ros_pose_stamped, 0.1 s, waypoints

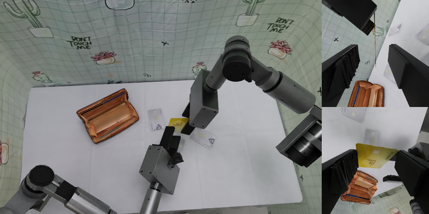R 414 -80 168, -24 29 -93, -94 16 29, 55. L 382 -33 142, 91 -35 -21, -34 -38 -86, 43. Camera 190 14 832, 39 -2 -92, -5 -100 0
right_pose: {position: {x: 0.4139, y: -0.0799, z: 0.1675}, orientation: {x: 0.619, y: -0.762, z: -0.189, w: 0.001}}
right_gripper: {position: 0.0549}
left_pose: {position: {x: 0.3817, y: -0.0334, z: 0.1421}, orientation: {x: -0.585, y: 0.510, z: -0.591, w: 0.218}}
left_gripper: {position: 0.0434}

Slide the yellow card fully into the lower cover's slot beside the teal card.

right_pose: {position: {x: 0.4144, y: -0.0802, z: 0.1667}, orientation: {x: 0.618, y: -0.764, z: -0.187, w: 0.001}}
right_gripper: {position: 0.0497}
left_pose: {position: {x: 0.3853, y: -0.0354, z: 0.1414}, orientation: {x: -0.583, y: 0.512, z: -0.593, w: 0.213}}
left_gripper: {position: 0.0359}
